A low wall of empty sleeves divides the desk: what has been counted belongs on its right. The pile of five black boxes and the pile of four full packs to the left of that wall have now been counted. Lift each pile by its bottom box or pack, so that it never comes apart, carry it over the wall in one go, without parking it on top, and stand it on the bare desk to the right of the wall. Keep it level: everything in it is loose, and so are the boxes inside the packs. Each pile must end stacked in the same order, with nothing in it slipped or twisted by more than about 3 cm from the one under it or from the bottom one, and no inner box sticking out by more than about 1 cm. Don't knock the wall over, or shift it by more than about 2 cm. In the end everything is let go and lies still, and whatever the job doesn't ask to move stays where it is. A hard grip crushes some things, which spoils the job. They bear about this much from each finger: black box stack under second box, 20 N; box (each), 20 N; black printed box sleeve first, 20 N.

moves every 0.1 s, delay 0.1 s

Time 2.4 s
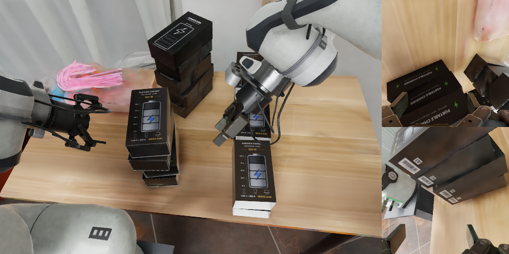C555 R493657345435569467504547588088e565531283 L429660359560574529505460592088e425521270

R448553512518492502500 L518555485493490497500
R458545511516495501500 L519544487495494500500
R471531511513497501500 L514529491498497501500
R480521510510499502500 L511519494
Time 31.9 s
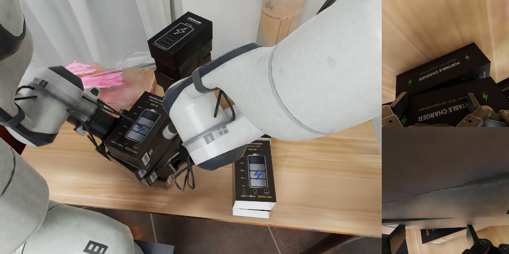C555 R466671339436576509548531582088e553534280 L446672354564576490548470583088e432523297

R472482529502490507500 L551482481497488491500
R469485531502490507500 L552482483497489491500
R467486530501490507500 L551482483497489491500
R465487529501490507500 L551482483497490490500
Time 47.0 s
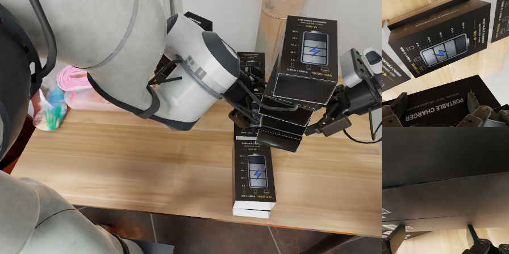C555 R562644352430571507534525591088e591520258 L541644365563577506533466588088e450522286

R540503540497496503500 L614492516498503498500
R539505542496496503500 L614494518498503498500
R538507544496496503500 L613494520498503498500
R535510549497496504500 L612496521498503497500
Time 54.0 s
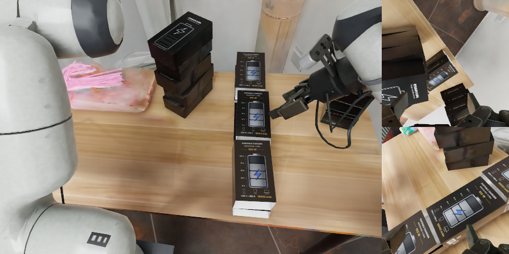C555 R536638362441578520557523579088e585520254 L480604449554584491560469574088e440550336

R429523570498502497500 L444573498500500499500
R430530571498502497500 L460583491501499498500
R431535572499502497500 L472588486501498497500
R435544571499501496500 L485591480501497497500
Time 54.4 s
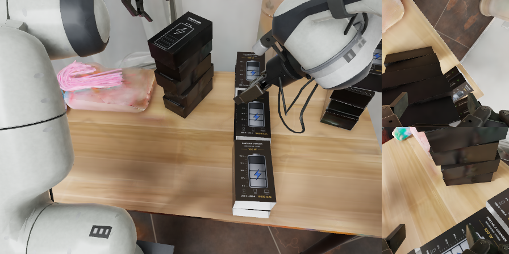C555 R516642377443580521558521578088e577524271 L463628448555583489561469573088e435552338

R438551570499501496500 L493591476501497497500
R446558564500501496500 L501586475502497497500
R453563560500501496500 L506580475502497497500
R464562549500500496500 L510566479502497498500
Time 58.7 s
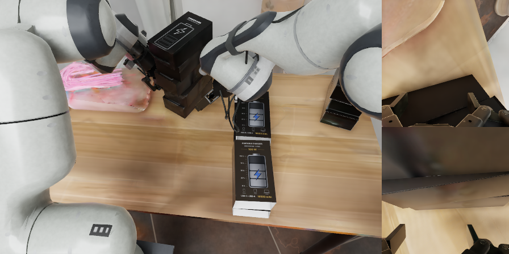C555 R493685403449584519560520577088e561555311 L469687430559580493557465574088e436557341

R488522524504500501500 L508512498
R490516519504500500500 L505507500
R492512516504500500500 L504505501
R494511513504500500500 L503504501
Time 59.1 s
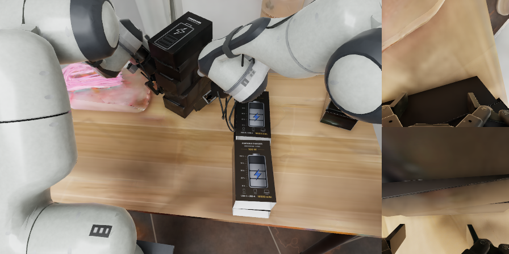C555 R492687406448583519561520577088e560559313 L470688429559580493557465574088e436558342

R494510512503499500500 L503504501
R495511511503499500500 L503504501
R495511511503499500500 L503504501
R495511510 L503504501
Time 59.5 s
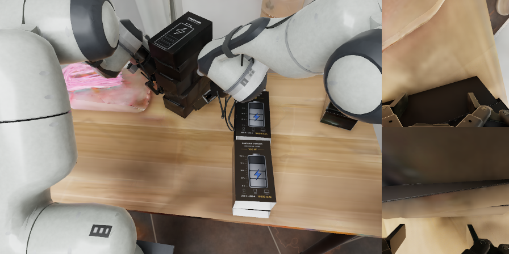C555 R491687407448583520560519578088e560560314 L470688429559580493557465574088e436558342

R496509508 L502504501
R497505505 L501503501
R498501502 L499501502
R499497500 L499500502
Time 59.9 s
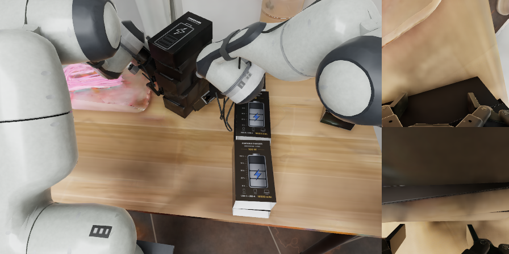C555 R490691409448583521560517578088e559563315 L471689429559580493557465575088e437558342

R500496499 L499499502
R501496498 L499499502
R501497498 L499499502
R501497497 L499499502
R501497497 L499499502
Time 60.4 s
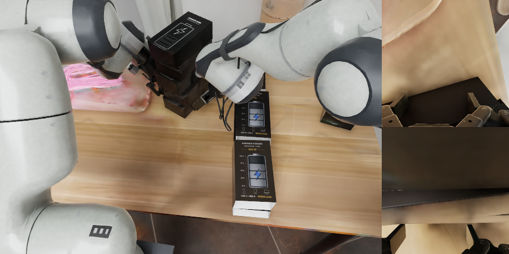C555 R490691409448583521560517578088e559563315 L471689429559580493557465574088e437558342

R501497497
R501497497
R502497497
R502497497
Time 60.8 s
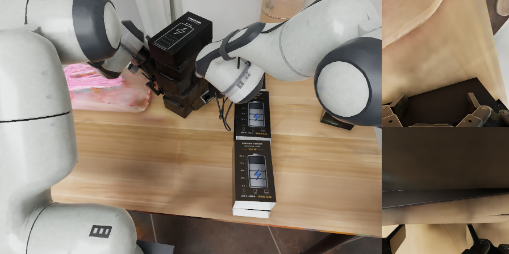C555 R490690409448583522560518578088e559563315 L471689430559580493557465574088e437558342

R502498497
R502499497
R502500497
R502501497
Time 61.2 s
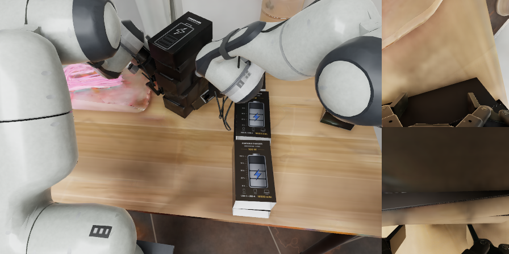C555 R490690409448583522560517578088e559563315 L471689430559580493557465574088e437559342

R502501498
hold
hold
hold
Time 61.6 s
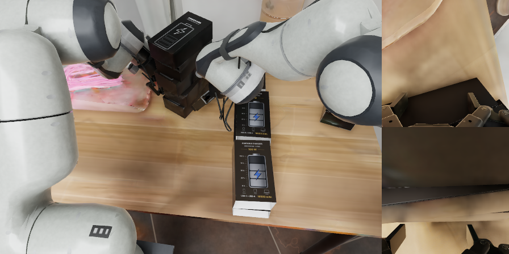C555 R490690408448583521560518578088e559562315 L471689430559580493557465574088e437559342

hold
R498503505 L501499496500500501500
R495507508500501499500 L502498493499499502500
R493506509 L505498490
R490505510 L508498488498500501500
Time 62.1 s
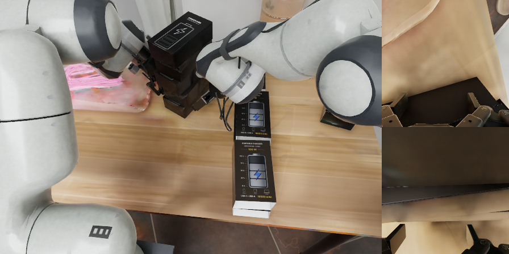C555 R490690409449583521560517578088e559562314 L472689429559580492558465574088e437559342

R486503512501501501500 L510497485497500500500
R484501514 L512497482497500499500
R483500516501501502500 L516497477495501498500
R481499518501502502500 L521498473494501497500
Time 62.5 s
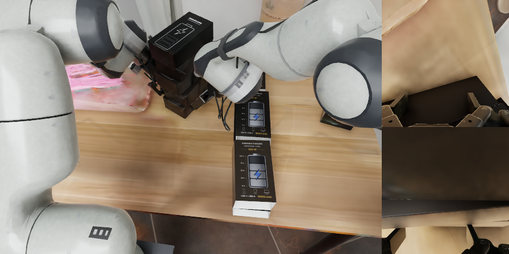C555 R489689409448583522560517578088e558562314 L473689429559580492558465574088e438559342

R477496521502502503500 L526498468493502497500
R474494524503501504500 L531498463492503496500
R474494524503501503500 L531498464492503496500
R474494524503501503500 L531498464492503496500
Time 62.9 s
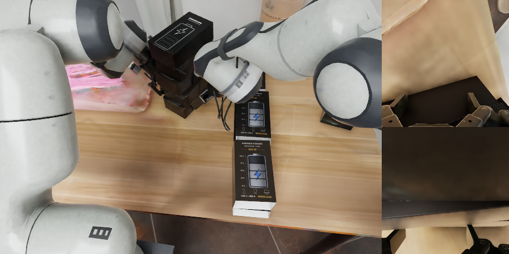C555 R489689409448583522561517578088e558562314 L473689429559580492558465574088e438559342

R474494524503501503500 L531498464493503496500
R474494524503501503500 L531498464493503496500
R474494524503501503500 L531498464493503496500
R474494524503501503500 L531498464493503496500
R474494524503501503500 L531498464493503496500
R474494524503501503500 L531498464493503496500
R476488519503500503500 L533496462493503495500
R478482513503499503500 L535494461493502493500
R478483514503499503500 L534493461493502493500
R477484514503500503500 L534492461493502493500
R477483515503500504500 L534490461493501493500
R477482516503500504500 L534488461493501493500
R477479516503500504500 L534485460492501493500
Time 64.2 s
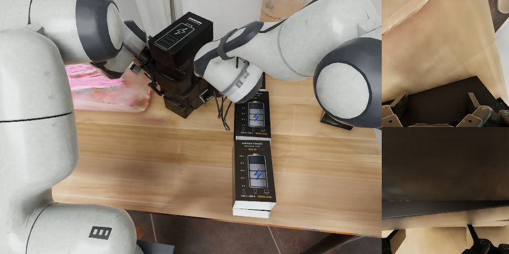C555 R489689409448583522560517578088e558562314 L473689429560580492557465574088e438559342

R476477515502501504500 L534483459491502493500
R476475515502501504500 L533481458491502494500
R476473515502501503500 L532478458491503494500
R476471516502501503500 L532477458491503495500
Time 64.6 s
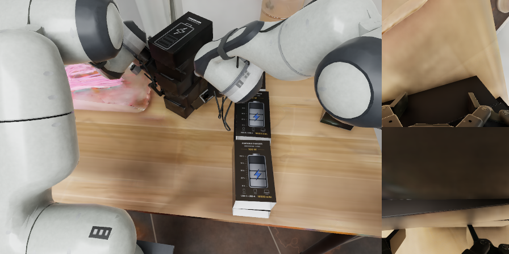C555 R490688409449583522560517578088e558561314 L473689428560580492557465574088e438558342

R476471517502501503500 L531476458491503495500
R475472517502501503500 L530477458491503495500
R474474517502501503500 L530479458491503496500
R474476516502501504500 L529481458491503496500
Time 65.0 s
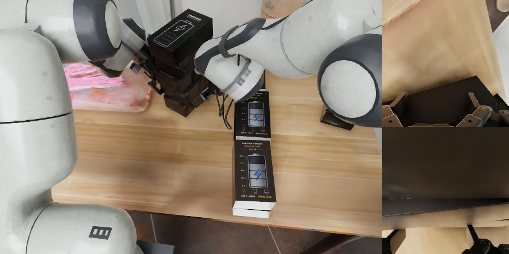C555 R490686409449583522560517578088e558560313 L473686429560579492557465574088e438557341

R474478516502501504500 L530483458491503496500
R474479516502501504500 L530484458491503496500
R474480517502501504500 L530485458491503496500
R474480517502501504500 L530485458491503496500
R474480517502501504500 L530485459491503496500
R474480517502501504500 L530485459491503496500
R474480517502501504500 L530485459491503496500
R474473517503501506500 L531482458491503497500
R474466516503501508500 L532478457491503498500
R474455516504501509500 L532468455490504497500
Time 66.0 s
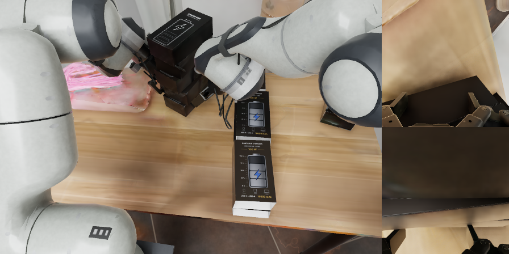C555 R490684409448583522560517578088e559558312 L474685428561579492556465575088e438556340

R475447517505502509500 L532459452490505497500
R475436515505502510500 L532449450489506497500
R475429512505501511500 L532443447489506497500
R480424507506501511500 L537437442489507497500
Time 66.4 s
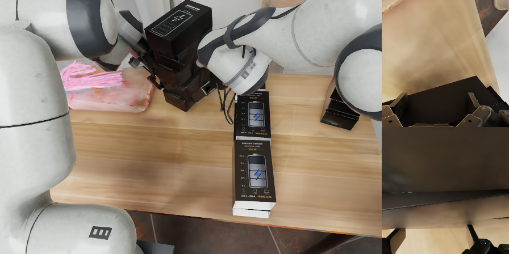C555 R490675409446580525561517577088e563553309 L474676428562578491556465575088e438552338

R486421502505500511500 L542435437488507497500
R495422495505500511500 L553434430489507496500
R502423489505499510500 L561436425489506495500
R510430482505499510500 L569443420490505496500
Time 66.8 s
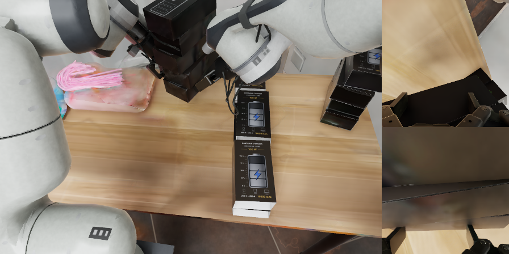C555 R497657404441576528560518578088e570540300 L481658423564576488556465575088e439543329

R515435478505499509500 L575450416491504496500
R520443474505499509500 L580459412492504497500
R523449473505498508500 L582466411492503497500
R526455473504498507500 L583473410493502498500
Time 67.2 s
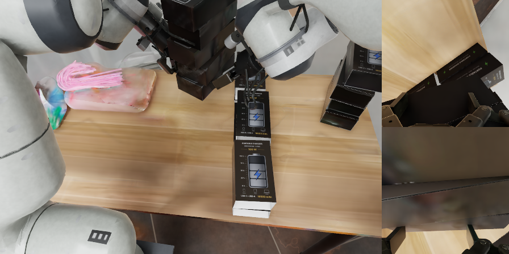C555 R510648394439573530560518578088e576531288 L494649413564576486557465575088e442536321

R528458474504498507500 L583478410493502498500
R527461475503498506500 L582481410494501499500
R527462476504498506500 L581483411494501499500
R527464476503497506500 L580485411494501499500
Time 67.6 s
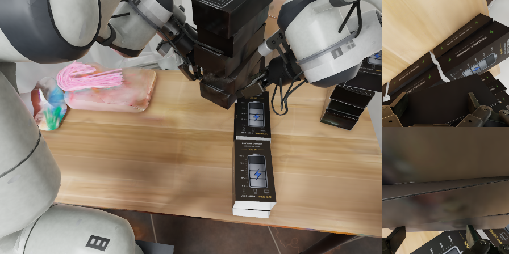C555 R530645380438573530560518578088e581523272 L514646398564575486556465575088e446530311

R528466475503497505500 L580485412494502499500
R528467476503497505500 L579487413494502499500
R529468476503497505500 L579487414494502499500
R530470476503496505500 L579488414495501499500
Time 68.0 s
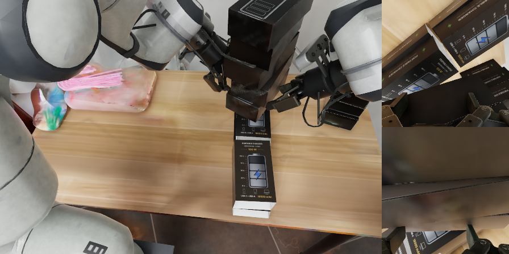C555 R548644366438572530559518578088e583520259 L532645385564575486556466575088e450527305

R530471477503496504500 L578489415495501500500
R531473476503496504500 L580493417495501500500
R531474477503496504500 L581496419494502499500
R531476476502496504500 L584496421494502498500
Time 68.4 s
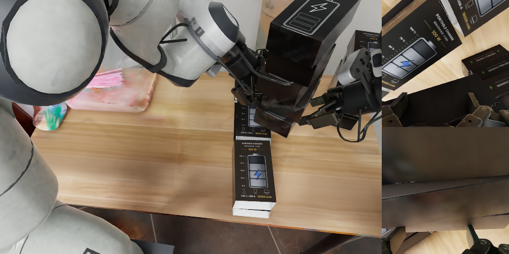C555 R565645353438572530559518579088e584519249 L550646372564576487556466575088e454527301

R532479476502495504500 L587496424494501498500
R533482476502495504500 L588498425494501498500
R534485476502495504500 L589498425495501498500
R535494477501495504500 L590501426495502497500
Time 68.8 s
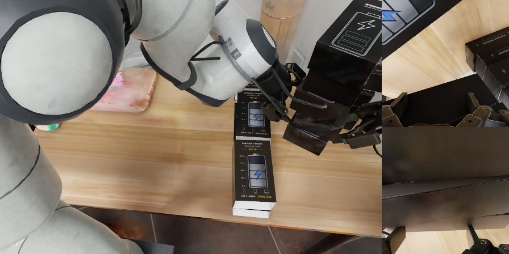C555 R583648341437572530558519579088e586520243 L567648359564576488556466576088e460529301

R536502478499494505500 L591504426494502496500
R535509480499494505500 L590510428494502496500
R535516484498493506500 L589515430494501496500
R529528490499494506500 L583523434495502495500
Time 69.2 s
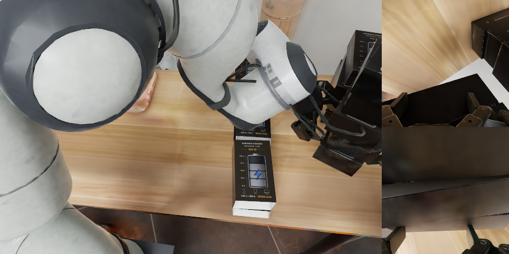C555 R597653330437572530559518579088e589520245 L581653348564576488556466576088e468533303

R525537496499494506500 L579529437495503495500
R515543503499494506500 L570533442495504494500
R508547508499494505500 L564534446496504493500
R497545516500494505500 L553532452496504493500
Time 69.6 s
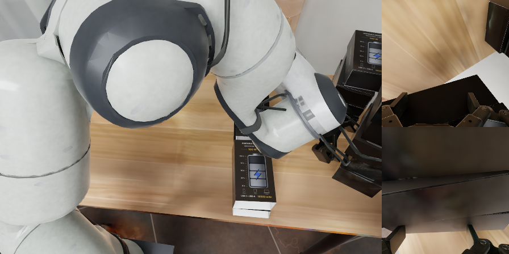C555 R609668322438572530559518579088e599522259 L593670340564576489554466577088e479543310

R488542521501494506500 L546527456496505493500
R483534525501495506500 L541519459496505493500
R480527527501495506500 L539511460496506493500
R478519529502495506500 L537503461496506493500
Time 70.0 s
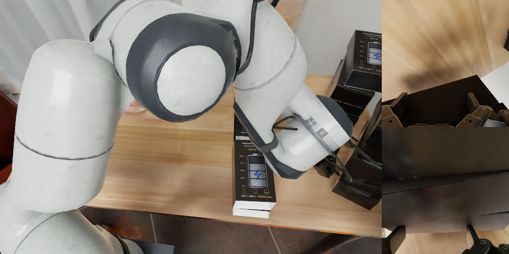C555 R611681320438572530559518579088e607526272 L595683338564576489554466577088e484552316

R477513530502495506500 L535497462496506493500
R479509528502495505500 L531493465497505493500
R482507525502495505500 L527492469497505494500
R483506524502496504500 L525490471498504494500
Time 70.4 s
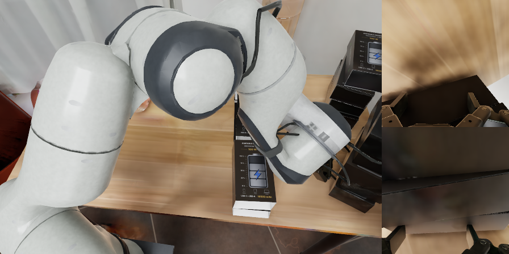C555 R611686321438572530559518579088e609529278 L595688338564576489553466577088e486556319

R485505523502496504500 L523489473498504495500
R486505522501496503500 L522489474498504495500
R488505521501496503500 L521489476498504496500
R489506519501496503500 L518491478499503496500
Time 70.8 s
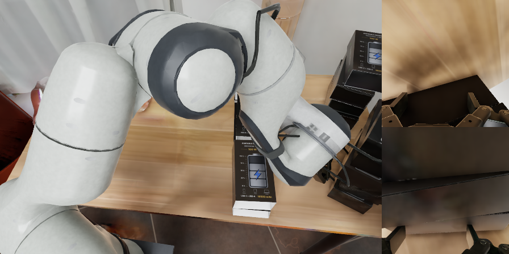C555 R612687321438572530558518579088e610530280 L595689338564576489554466577088e486557320

R491508518500497502500 L515494480499503497500
R492509516500497502500 L513496483499503497500
R494510515499498502500 L510498485499502498500
R494509515499498502500 L510498485
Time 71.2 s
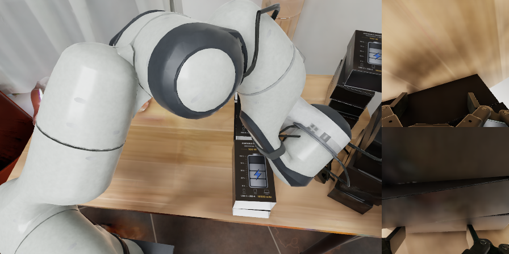C555 R612688321438573530558517580088e611530281 L595689338564576489554465576088e486558320

R493508516499498502500e507509512 L510498485
R493507516499498502500e507508512 L510496485
R493507515499498502500 L510495486
R493506515499498503500 L511494486
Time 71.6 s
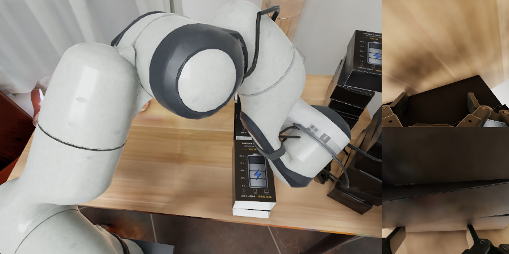C555 R612689321438573530558516580088e611530281 L595690338564576489555465576088e486558320

R493506514499498503500 L511494485
R493506514499498503500 L511494485
R493506514499498503500 L511494485
R498501510498499502500 L501495489498501500500
R503496506496500501500 L491496493499502501500
R507495504497500501500 L486494496
R512494501498500501500 L481491498500502501500
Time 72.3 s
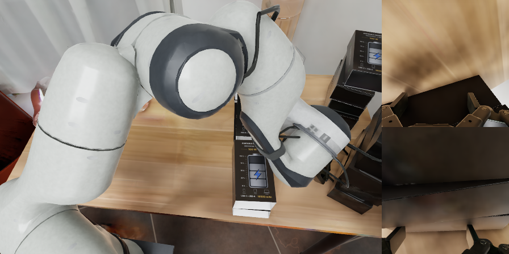C555 R612689321438573530558517580088e612530280 L595690338564576489555465576088e486558320

R512489497 L482486502
R512484493 L485481503500501501500
R514479492499500500500 L489471504500501500500
R514475490 L492463504
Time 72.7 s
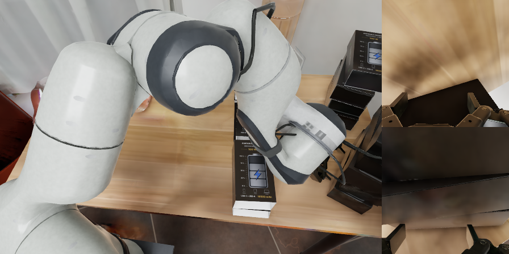C555 R614687320438573530558517580088e611529278 L594689340564576489554465577088e485556320

R515466490 L487455504
R515458489 L480451503
R516453490 L474449502
R517450490 L471449501501501503500
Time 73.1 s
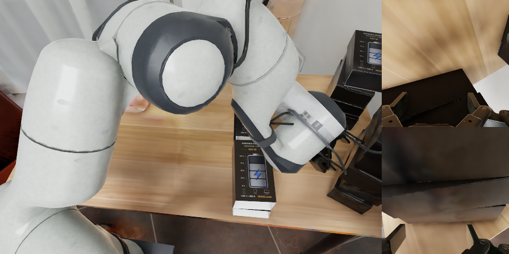C555 R617679317438572530558517580088e608526270 L594678344566574489553465577088e481550317

R516454490 L470454500501501503500
R514460490 L471460498501501503500
R511470491497500498500 L474471496501502503500
R510478492497500498500 L476479496501502503500
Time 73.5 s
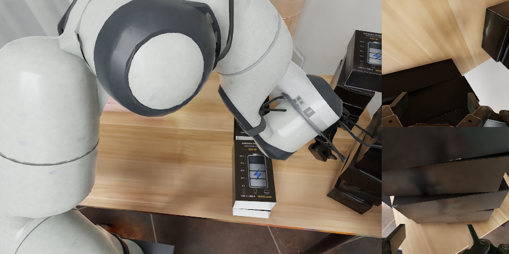C555 R620667315438572531558515580088e603522259 L590666346566574490552464577088e476542312

R508486494497499499500 L480487495501502504500
R507492494496499499500 L483492495500501504500
R507495494496500499500 L485494495500501503500
R508496494496500499500 L486495495501501503500
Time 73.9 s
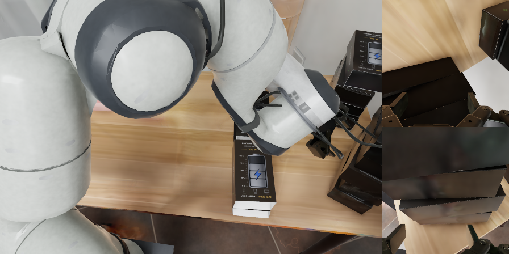C555 R620665315438572531558515580088e601521256 L589665346566574489553464577088e475540310

R508496495496500499500 L486495495501501503500
R509496495496500499500 L486494495501501503500
R508495497 L487494496
R507495500 L491494497
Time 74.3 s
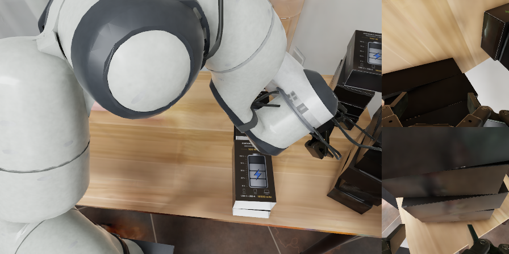C555 R621665313438573529558517580088e600521256 L586664346564576489554465577088e474539309

R505496501 L495496497
R503498502 L499498497
L502500498
L503502500
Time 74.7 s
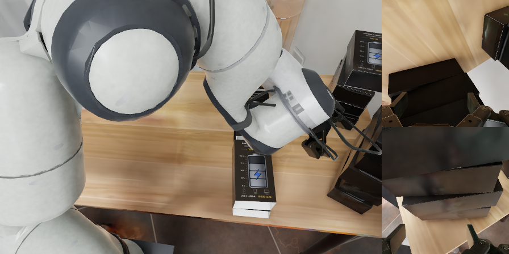C555 R622664314439574529558517580088e600521255 L585663345564576489554465576088e472537308

R499502500 L503502501
R499502499 L503502502
R500502499 L503502502
R500502499 L503502501
R500502500 L503502501
R500502500 L503502501
R500502500 L503502501
R500502500 L503502501
R500502500 L503501502
R500502500 L503500502
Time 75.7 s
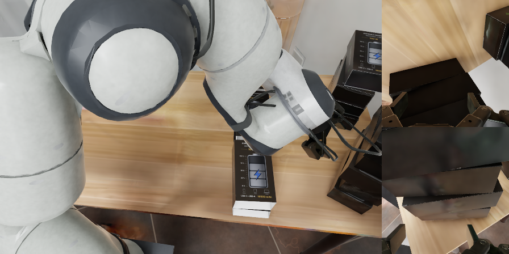C555 R622664314439573529558517580088e600521255 L585663344564576489554466577088e473537308

R500502500 L503500502
R500502500 L502500502
R500502500
R500502500
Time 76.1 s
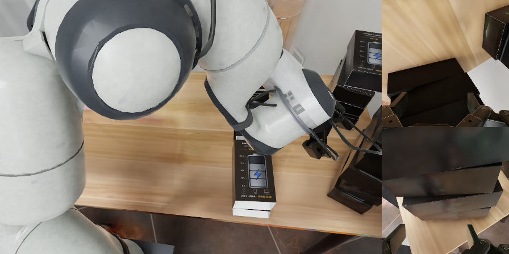C555 R622664314439573529558517580088e600521255 L586663345564576489554465577088e473538309

hold
hold
hold
hold
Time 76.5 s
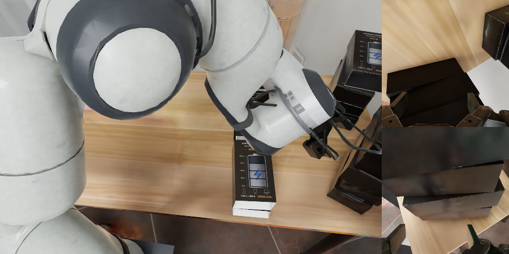C555 R622664313438573528558518580088e600521255 L586663345564576489554465577088e473538309

hold
hold
hold
hold
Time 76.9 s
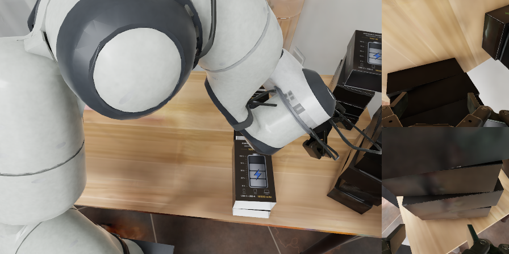C555 R622664313438573529558518580088e600521255 L586663345564576489554465577088e473538309

hold
hold
hold
hold
